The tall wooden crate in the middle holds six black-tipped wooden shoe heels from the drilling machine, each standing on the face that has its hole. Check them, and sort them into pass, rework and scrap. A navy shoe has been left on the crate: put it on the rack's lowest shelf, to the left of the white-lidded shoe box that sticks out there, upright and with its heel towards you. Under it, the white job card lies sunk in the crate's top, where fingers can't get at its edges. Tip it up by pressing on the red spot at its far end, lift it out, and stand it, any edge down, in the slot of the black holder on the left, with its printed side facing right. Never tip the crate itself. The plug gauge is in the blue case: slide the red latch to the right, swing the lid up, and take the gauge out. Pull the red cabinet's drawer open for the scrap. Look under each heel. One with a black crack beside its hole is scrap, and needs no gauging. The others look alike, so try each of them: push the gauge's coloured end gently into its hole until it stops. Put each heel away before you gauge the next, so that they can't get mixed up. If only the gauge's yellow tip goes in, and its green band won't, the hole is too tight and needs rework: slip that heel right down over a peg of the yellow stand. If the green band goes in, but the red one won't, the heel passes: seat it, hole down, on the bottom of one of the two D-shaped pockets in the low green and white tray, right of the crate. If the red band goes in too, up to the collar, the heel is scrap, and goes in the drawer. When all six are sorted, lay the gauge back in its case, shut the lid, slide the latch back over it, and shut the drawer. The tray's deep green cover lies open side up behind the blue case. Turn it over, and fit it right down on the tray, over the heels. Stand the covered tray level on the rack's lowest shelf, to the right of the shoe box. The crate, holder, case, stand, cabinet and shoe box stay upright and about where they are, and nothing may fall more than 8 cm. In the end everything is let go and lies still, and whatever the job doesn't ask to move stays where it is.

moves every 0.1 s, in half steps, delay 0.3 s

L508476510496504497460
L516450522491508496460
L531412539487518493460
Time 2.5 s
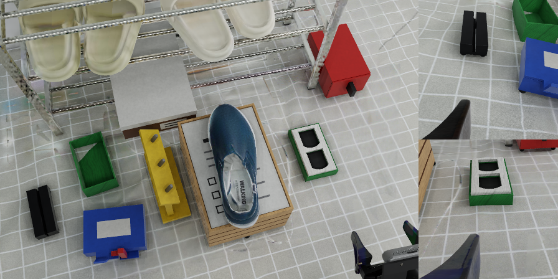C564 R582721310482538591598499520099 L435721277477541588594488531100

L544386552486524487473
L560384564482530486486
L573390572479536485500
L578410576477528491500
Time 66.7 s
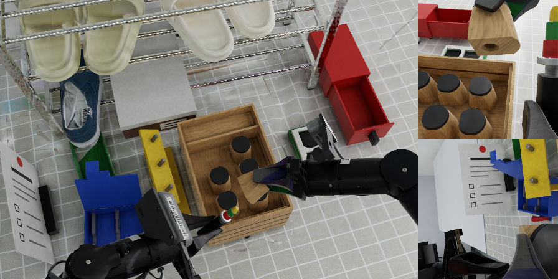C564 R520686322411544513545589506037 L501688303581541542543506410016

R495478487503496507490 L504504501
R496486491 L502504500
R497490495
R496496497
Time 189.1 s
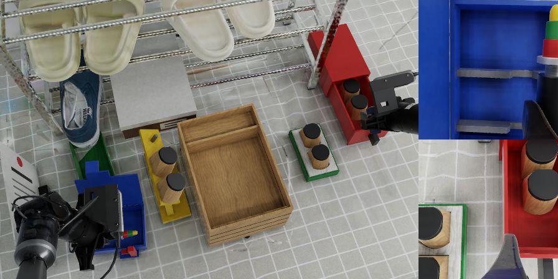C564 R588716371483582555596501528053 L445734309523597509513506401016

R513520478506502499500 L501508504
R512516482 L501508504
R509512486 L501508504
R507510485504504503500 L502506502
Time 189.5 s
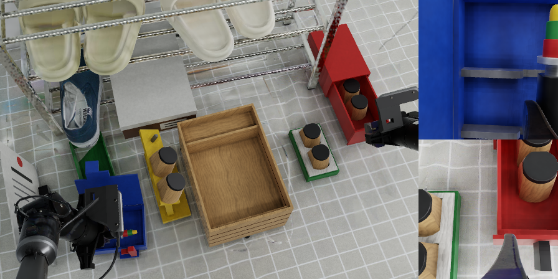C564 R591721368483579559596500528053 L444737310523597510512507401016

R507510485 L502504502
R507510485
R507510487502502500500
R504506489
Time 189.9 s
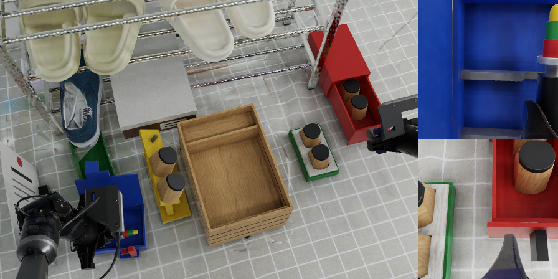C564 R593723366484578560596499528053 L444738310523597510512507401016

R502502492
R499500494
R499500494
R499500494
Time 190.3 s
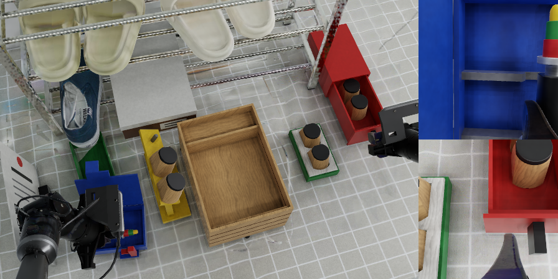C564 R594725365484577561596498527053 L444738310523597510512507401016

R499500494
R499500494
R499500496
hold
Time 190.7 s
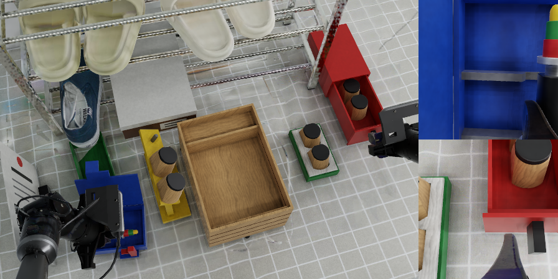C564 R594725364484577562596498527053 L444738310523597510512507401016

hold
hold
R495522503 L500506500
R492542507 L500512500
